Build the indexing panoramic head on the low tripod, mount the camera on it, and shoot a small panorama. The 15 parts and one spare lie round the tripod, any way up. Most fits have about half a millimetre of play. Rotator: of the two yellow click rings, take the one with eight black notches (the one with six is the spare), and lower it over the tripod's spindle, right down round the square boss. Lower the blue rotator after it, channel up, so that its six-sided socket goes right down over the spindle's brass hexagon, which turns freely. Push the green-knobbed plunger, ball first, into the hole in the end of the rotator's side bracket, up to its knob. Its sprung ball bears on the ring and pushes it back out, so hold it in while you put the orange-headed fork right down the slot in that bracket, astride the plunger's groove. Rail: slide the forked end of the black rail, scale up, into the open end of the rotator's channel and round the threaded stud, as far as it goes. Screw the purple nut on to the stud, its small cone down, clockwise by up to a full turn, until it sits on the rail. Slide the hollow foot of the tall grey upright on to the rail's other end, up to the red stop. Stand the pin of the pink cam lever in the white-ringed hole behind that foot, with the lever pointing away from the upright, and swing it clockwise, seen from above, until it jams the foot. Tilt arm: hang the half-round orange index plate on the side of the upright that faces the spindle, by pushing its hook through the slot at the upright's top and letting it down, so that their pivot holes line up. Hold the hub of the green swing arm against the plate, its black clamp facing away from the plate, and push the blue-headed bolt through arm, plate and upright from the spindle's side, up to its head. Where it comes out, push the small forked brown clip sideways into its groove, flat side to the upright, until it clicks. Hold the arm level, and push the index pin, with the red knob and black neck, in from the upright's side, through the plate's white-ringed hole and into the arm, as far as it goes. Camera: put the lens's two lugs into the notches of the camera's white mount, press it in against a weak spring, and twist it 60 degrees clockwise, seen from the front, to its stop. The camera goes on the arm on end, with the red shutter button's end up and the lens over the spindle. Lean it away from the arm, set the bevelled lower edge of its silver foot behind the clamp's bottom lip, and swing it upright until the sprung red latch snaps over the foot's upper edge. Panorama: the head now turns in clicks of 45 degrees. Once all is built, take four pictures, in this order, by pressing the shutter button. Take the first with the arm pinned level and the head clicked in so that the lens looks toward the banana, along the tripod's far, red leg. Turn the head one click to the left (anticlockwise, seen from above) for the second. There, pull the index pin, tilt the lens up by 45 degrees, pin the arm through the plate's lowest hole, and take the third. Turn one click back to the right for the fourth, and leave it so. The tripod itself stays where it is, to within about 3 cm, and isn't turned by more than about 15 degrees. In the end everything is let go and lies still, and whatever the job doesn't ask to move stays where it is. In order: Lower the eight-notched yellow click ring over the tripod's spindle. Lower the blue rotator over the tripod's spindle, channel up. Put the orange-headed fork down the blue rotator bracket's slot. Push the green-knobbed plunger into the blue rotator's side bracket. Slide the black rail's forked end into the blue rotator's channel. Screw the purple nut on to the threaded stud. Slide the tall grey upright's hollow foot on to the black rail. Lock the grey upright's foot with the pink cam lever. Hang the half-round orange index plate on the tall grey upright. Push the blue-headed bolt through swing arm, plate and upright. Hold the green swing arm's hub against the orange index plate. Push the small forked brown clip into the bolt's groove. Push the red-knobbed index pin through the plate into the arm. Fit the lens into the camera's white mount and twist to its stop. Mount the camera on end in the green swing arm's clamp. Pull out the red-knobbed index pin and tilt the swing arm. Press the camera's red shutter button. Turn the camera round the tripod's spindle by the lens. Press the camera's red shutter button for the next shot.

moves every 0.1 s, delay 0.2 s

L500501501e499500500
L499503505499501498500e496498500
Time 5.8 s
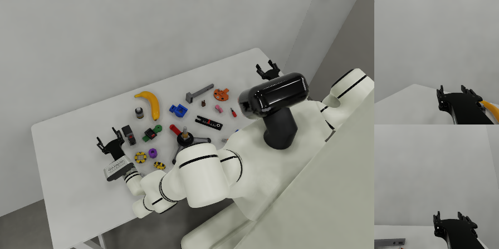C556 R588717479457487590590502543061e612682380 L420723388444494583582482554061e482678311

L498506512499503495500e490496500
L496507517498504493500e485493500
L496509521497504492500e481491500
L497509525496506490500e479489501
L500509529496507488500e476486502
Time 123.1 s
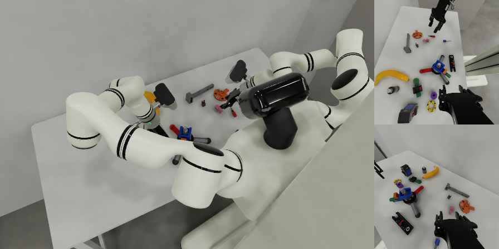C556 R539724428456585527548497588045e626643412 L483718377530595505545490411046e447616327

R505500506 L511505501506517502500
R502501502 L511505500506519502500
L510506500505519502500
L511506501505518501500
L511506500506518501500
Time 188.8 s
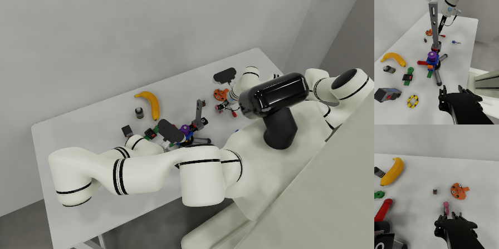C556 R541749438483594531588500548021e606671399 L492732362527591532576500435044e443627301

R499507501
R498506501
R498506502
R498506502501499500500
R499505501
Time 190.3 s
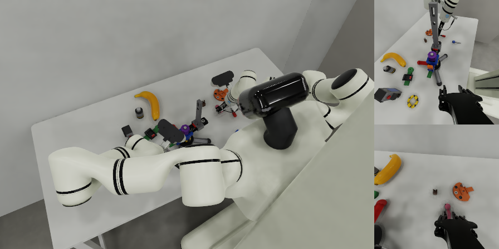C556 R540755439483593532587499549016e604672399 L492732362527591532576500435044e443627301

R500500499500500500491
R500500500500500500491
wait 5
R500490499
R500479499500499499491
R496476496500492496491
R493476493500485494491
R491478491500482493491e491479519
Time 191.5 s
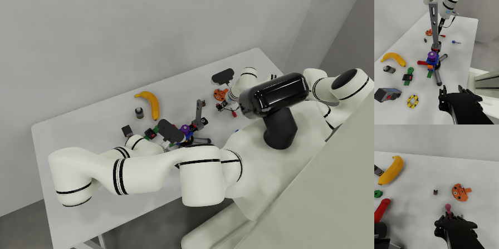C556 R540750438484594531585498552010e604670400 L492732362527591532576500435044e443627301

R492481491500482493491e489478519
R491480492500482493491
R492481492500482493491
R491482490499482493491
R492482490499482493491
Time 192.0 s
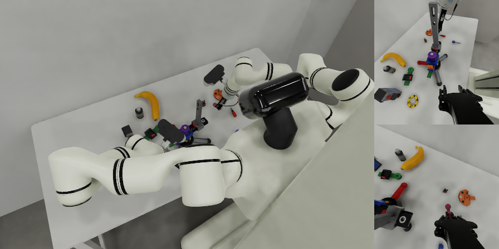C556 R536740433487596524564489576009e599661408 L492732362527591532576500435044e443627301

R491483491499482494491
R492484491499482494491e486478510
R492485491499482495491e486477509
R491485493499482495491
R491487492499482495491
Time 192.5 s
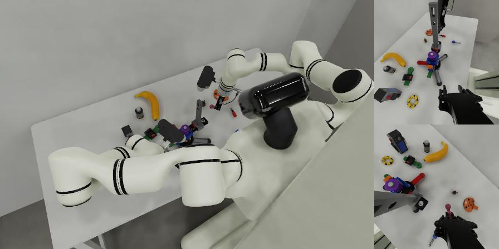C556 R532732427491598518532486594010e592652413 L492732362527591532576500435044e443627301

R492488490498482495491
R492490489498482495491
R492491490498482495491
R492492488497481496491e485484501
R492493488497482496491e486484500
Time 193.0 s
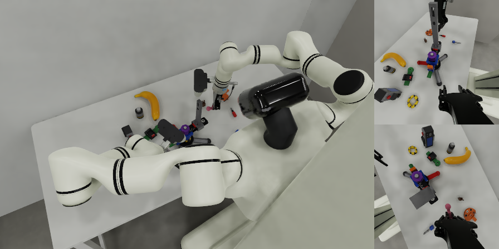C556 R528726422495599512497488599010e585645414 L492732362527591532576500435044e443627301

R490491491498482497491
R491492490498482497491
R493493489497482496491
R493494490497483497491
R494496492498490498491
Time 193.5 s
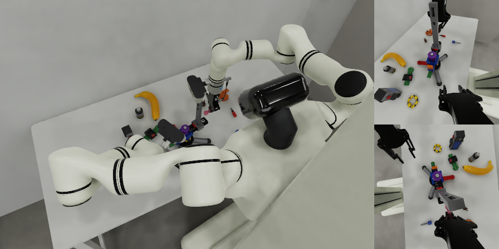C556 R525723416499600506462494592010e578639414 L492732362527591532576500435044e443627301

R495498493498492498491
R495499493498490499491
R497499495498493499491
R498502497499497499491e497496499
R499505498
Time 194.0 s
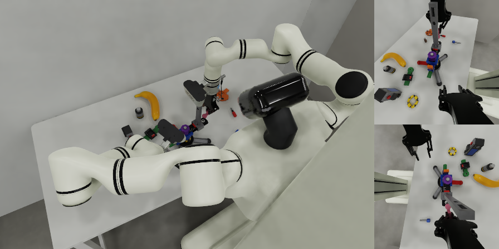C556 R522722413502600502444500583010e573638412 L492732362527591532576500435044e443627301

R498506499500499501491
R499506500
R500504500
hold
hold
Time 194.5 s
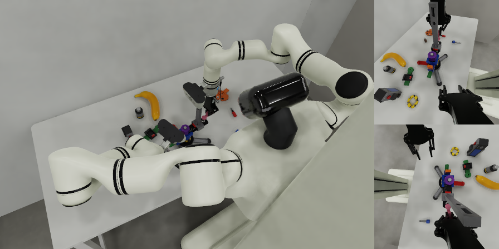C556 R522724412502600501442500581010e573637412 L492732362527591532576500435044e443627301

hold
R499502500499500499491
R498503500498500498491
R498503499
R499503499
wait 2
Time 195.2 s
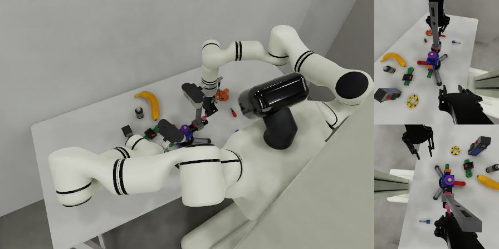C556 R521725412503600500442502581010e571638411 L492732362527591532576500435044e443627301

hold
hold
hold
R500501500
R500502500
R500503500
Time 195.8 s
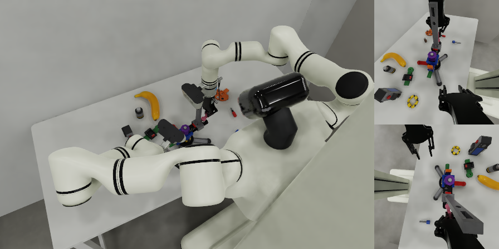C556 R521725412503600500442502581010e571638411 L492732362527591532576500435044e443627301

R500503500
R500502500
R500503500
R500504500
R500504500
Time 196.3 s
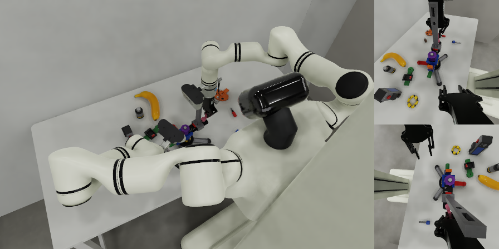C556 R521726412504600500442502581010e571639410 L492732362527591532576500435044e443627301

R500504500
R500504500
R500504499
R500504500
R500505500
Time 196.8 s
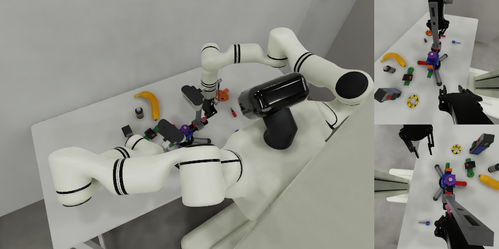C556 R521728412504600500442502581010e570639410 L492732362527591532576500435044e443627301

R500503500
R500500500
hold
R500499500
R500498500
hold
R501499499500504500491
R501499499500509500491
R501499498500511500491
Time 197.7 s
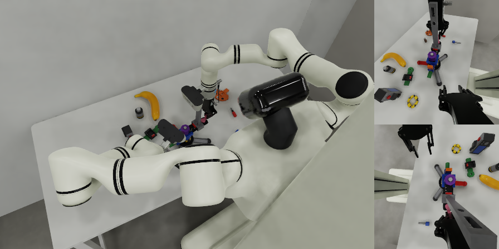C556 R521729412504600500443502582010e570640410 L492732362527591532576500435044e443627301

R502500498500512500491
R502500498500513500491
R501500498500514500491
R501500497500514500491
R502500497500515500491
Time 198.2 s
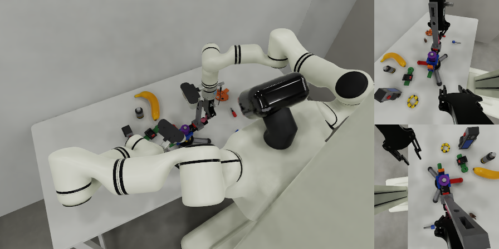C556 R522728411504600499463502593010e571640410 L492732362527591532576500435044e443627301

R502500496500516500491
R501500497500516500491
R501500497500516500491e502495503
R501500496500516500491e502494503
R500499497500515501491
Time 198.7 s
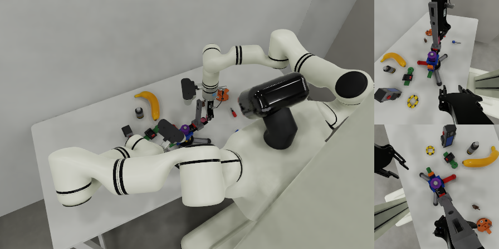C556 R522729409503600498492502600010e572641410 L492732362527591532576500435044e443627301

R500499497500516500491
R500500498500516500491
R500500497500515500491
R500500497500514500491
R499500498500514500491
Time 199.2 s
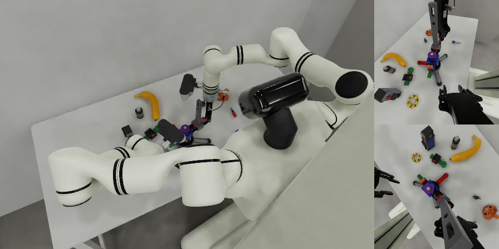C556 R522728408502600497522502597010e572640411 L492732362527591532576500435044e443627301

R499500498500513500491
R499500498500512500491
R499500498501512500491
R499500499501511500491e500495502
R499501500500505500491e501495502
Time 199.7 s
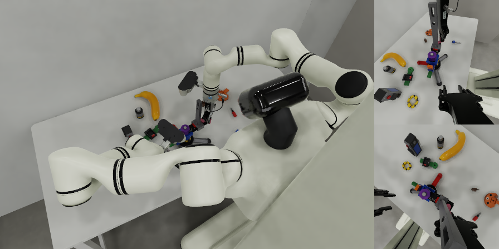C556 R522728406502600496546502589009e572641411 L492732362527591532576500435044e443627301

R499500502
hold
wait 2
R499500501500501501514
R500500501500501501511
R500500501500500500508
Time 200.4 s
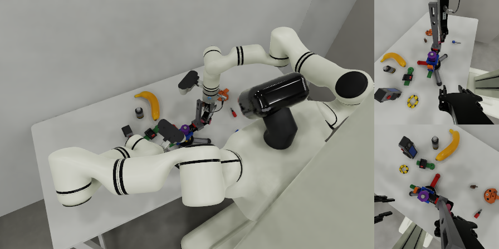C556 R522729406501600496552502586010e572640411 L492732362527591532576500435044e443627301

hold
hold
hold
R509499494
R518499489
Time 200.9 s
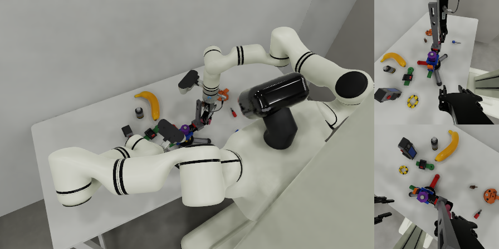C556 R522729406501600497552502585019e573640412 L492732362527591532576500435044e443627301

R522501508503502502500
R522501526506504505500
R519500529506504505500
R514500531505504505500
R509501535505504506500e526492508
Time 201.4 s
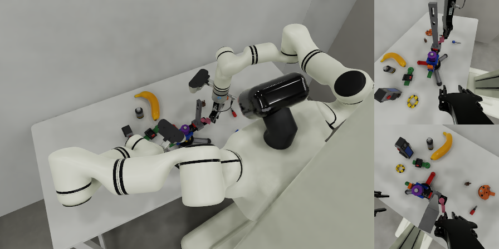C556 R530728409497600502554501584019e583640416 L492732362527591532576500435044e443627301

R510501538505504506500e525491507
R506499526503503504500
R507502526504504503500
R507505531505504505500
R510506537505504506500
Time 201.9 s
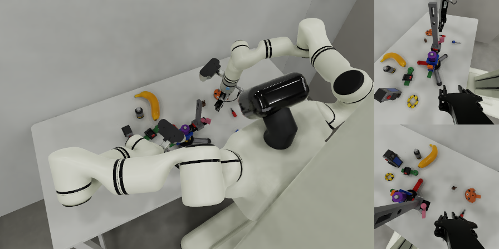C556 R534728424488599510559499581019e595638419 L492732362527591532576500435044e443627301

R508504524503503504500
R507505525503503503500
R506507531504503505500
R510509537505505506500
R508507524503504504500
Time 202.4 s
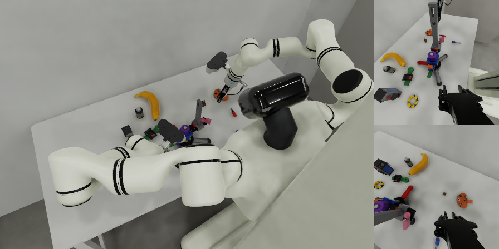C556 R537731438480596518562499578019e603639419 L492732362527591532576500435044e443627301

R507508524503503504500e509500499
R505510530504503506500e510502498
R510512536505504506500
R508509523503503503500
R507511519502503503500
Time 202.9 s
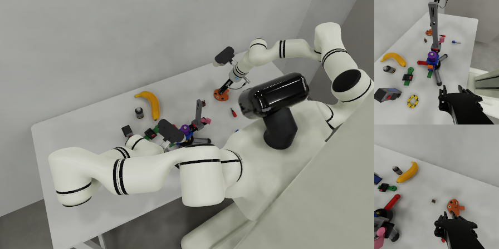C556 R540735454472593526567499574019e609641418 L492732362527591532576500435044e443627301

R502512520503502504500
R506513519502503503500
R503510515502501503500
R503508512501502503500
R502508507
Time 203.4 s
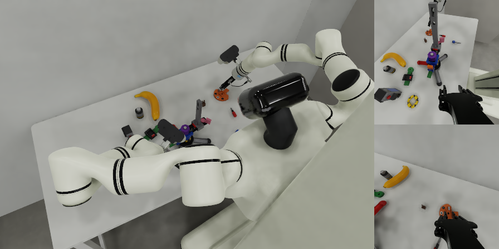C556 R542740464468589532569499572019e611646416 L492732362527591532576500435044e443627301

R500509504
R498508502
R499507502
R499507503
R499507503
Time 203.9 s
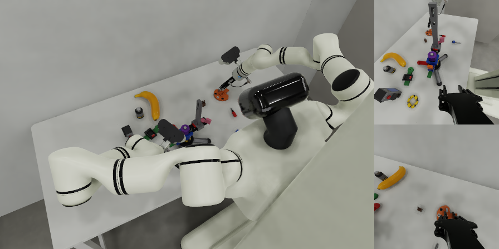C556 R543744467467589533571500571019e610648415 L492732362527591532576500435044e443627301

R498505502
R498502501
hold
hold
hold
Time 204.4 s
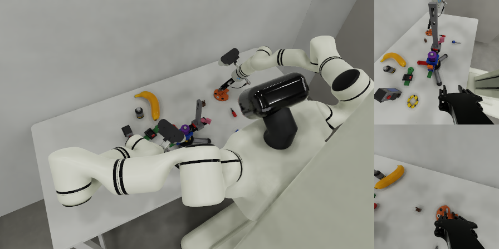C556 R543747468467589532571500571019e609650414 L492732362527591532576500435044e443627301

R498502502
R497505503
R497504501
R497504501
R497505502
R497504501501500501500
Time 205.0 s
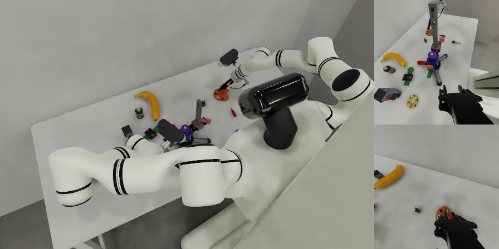C556 R542749469467589533570500571019e607651414 L492732362527591532576500435044e443627301

R496504501
R498506502
R499505501
R497504501
R497505502
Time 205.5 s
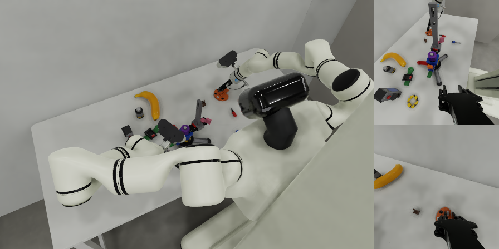C556 R541751470467588533570500571019e605653413 L492732362527591532576500435044e443627301

R498504501
R497503501
R497503502
R497503502
R497503501
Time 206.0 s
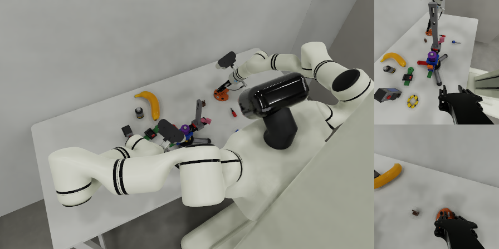C556 R540753470466588533570500571019e603655413 L492732362527591532576500435044e443627301

R499502500
hold
hold
hold
R500500500500501500481
R500500500500501500481
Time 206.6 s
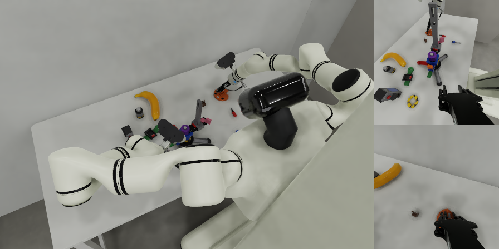C556 R540754471466588533570500571019e601655412 L492732362527591532576500435044e443627301

R500500500500500500491
R500500500500500500495
R500500500500500500495
R500500500500500500495
hold
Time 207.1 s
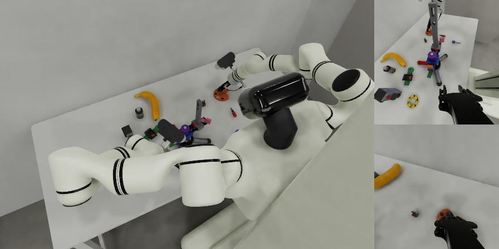C556 R540754471466588534571500571006e602655412 L492732362527591532576500435044e443627300

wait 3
R499491500 L498499501503500500500
R499481499 L495498502506500499500
R494474495498499504495 L492496502510500499485
R489471490495499508495 L488496501512499499485
R490475489495500508495 L489497500511499499491
R490477488494499508495 L488497500511499500500
R486476484493499510495 L489496501512500499500
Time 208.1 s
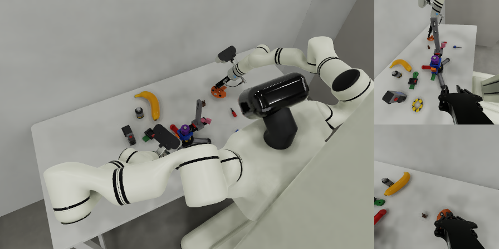C556 R535743467459586529570509571006e607651414 L489729364530584546575510435030e444626292

R487477485493500510495 L489497500511500499500
R487478484493499509495 L488493506512500499500
R486477483493499510495e511494500 L490492507513500498500
R485478483493499510495 L489492507513501499500
R483473483492499512495 L494481520513503495500
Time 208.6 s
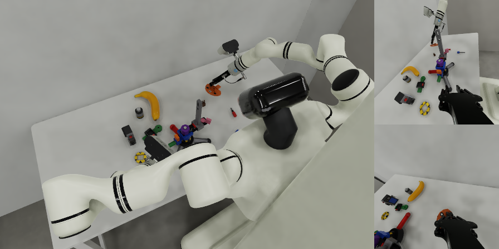C556 R527731459443580518564530570006e614649414 L484727366532571563576522438029e445625287

R478467478490499514495 L497470533513506491500
R478467474489499514495 L499460546514509491500
R477466474490498514495 L502460547511510491500e496501527
R477466474489497515495 L504460546511510491500e498506524
R476466473489497515495 L504464542511509492500
